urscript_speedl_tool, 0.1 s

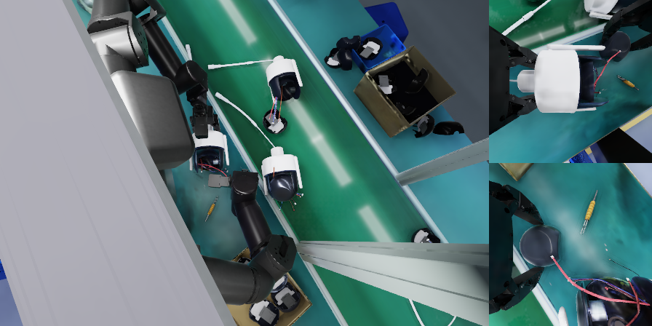R -4 1199 176, 0 100 0, 9 0 100, 103. L -157 1157 416, 2 98 -21, -100 0 -7, 61. Camera 1206, 0 97 24, 100 0 0

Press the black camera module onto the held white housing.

speedl(in_tool([0.000, 0.000, 0.000, 0.00, 0.00, 0.00]), a=5) # right
rq_move(1) # right
speedl(in_tool([0.000, 0.000, 0.000, 0.00, 0.00, 0.00]), a=5) # left
rq_move(205) # left
